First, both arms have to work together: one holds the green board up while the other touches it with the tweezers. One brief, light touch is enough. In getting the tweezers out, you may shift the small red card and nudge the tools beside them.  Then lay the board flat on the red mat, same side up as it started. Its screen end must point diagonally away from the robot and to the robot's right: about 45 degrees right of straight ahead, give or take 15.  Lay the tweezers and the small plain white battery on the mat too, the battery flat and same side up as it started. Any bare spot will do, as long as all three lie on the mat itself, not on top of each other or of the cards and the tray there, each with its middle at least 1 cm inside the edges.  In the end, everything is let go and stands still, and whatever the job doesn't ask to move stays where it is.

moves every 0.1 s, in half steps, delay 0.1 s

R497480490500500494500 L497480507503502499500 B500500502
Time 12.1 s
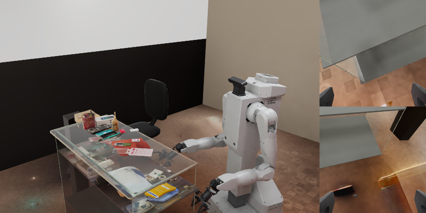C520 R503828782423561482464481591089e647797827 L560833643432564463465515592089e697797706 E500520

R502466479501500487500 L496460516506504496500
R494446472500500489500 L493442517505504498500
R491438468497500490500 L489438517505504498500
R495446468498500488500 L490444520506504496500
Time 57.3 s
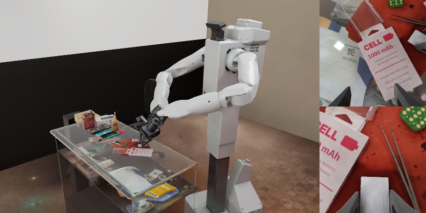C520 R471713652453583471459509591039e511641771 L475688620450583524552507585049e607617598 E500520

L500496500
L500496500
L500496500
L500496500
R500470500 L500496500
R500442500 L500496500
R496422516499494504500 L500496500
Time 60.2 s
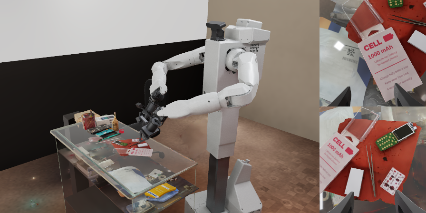C520 R470684667450576458444508582045e502628797 L475688620450583524552507585049e607617598 E500520

R500496500 L500496500
L500496500
R500496500 L500496500
R500496500 L500496500
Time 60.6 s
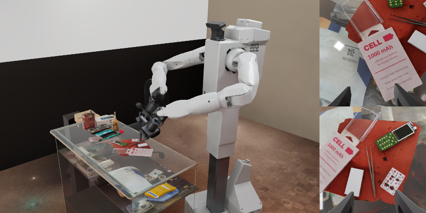C520 R470684667450576458444508582045e502628797 L475688620450583524552507585049e607617598 E500520

L500496500
R500496500 L500496500
done
